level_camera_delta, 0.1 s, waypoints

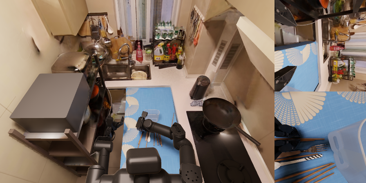R 21 1290 626, 7 97 22, 94 1 -34, 9. L -214 1116 694, 16 28 94, 99 -1 -17, 108. Camera 1306, -2 75 66, 100 3 0

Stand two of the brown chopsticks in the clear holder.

R502462495500500500491
